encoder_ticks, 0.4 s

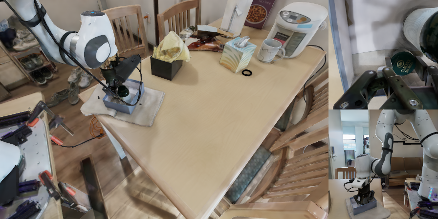R joints -8 29 20 -139 -35 164 -86, 442 141 37, -1 0 -100, -76 -65 1, 40. Camera 358 -421 581, 32 54 -78, 86 -51 0
1957,2378,2273,467,1650,3912,1071,40

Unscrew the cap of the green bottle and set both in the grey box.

1965,2396,2263,477,1635,3924,1081,0
